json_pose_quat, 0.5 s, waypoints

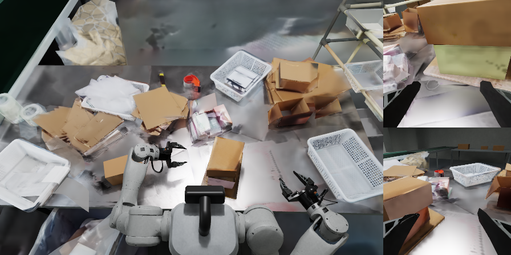R 256 -399 290, 89 38 -25, 39 -92 -1, 82. L 433 88 145, 18 -89 -41, -98 -13 -17, 82. Camera -149 24 1281, 56 2 -83, 2 -100 -1
{"right": {"position": [0.256, -0.399, 0.290], "rotation": [0.127, -0.775, -0.156, -0.599], "gripper": 0.082}, "left": {"position": [0.433, 0.088, 0.145], "rotation": [0.303, 0.599, -0.588, 0.452], "gripper": 0.082}}

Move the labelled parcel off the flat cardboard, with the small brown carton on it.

{"left": {"position": [0.426, 0.043, 0.089], "rotation": [0.279, 0.508, -0.725, 0.373]}}
